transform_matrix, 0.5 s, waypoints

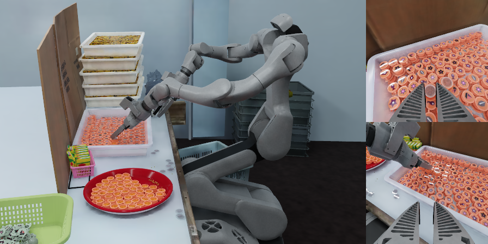R 536 -194 136, 59 32 -74, 48 -88 0, 33. L 747 -88 67, 64 -32 -70, -45 -90 1, 25. Camera 616 1848 833, -10 -93 -34, -99 10 0
right matrix: 0.652 0.476 0.591 0.536 0.353 -0.880 0.320 -0.194 0.671 0.000 -0.741 0.136; gripper: 0.033
left matrix: 0.627 -0.446 0.639 0.747 -0.307 -0.895 -0.323 -0.088 0.716 0.006 -0.698 0.067; gripper: 0.025

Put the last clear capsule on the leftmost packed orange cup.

right matrix: 0.652 0.476 0.590 0.535 0.354 -0.880 0.318 -0.194 0.670 0.001 -0.742 0.136
left matrix: 0.627 -0.444 0.640 0.748 -0.306 -0.896 -0.322 -0.088 0.717 0.006 -0.697 0.070; gripper: 0.040
